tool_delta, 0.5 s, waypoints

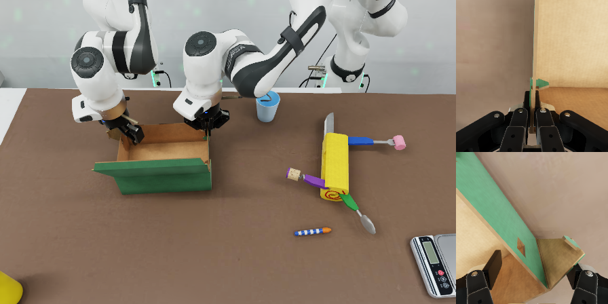R -303 828 665, -2 98 18, -88 -10 47, 75. L -58 819 679, 0 99 11, -100 1 -8, 6. Camera 896, 0 81 59, 100 0 0

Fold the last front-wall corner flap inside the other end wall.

R499499492503506457474 L500500500500500500494
